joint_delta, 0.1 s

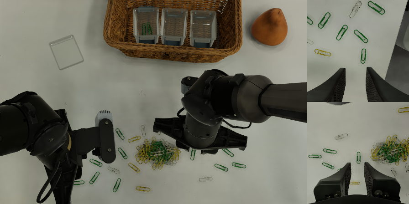R joints 48 109 -55 -3 41 63, 212 -81 48, -2 -1 -100, 25 97 -1, 22. L joints -42 91 -36 3 40 37, 167 152 75, 1 1 -100, -99 -11 -1, 23. Camera -8 -1 724, 43 0 -91, -2 -100 -1

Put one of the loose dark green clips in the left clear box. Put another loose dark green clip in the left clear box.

R500500500500500500501 L497510528492462521501
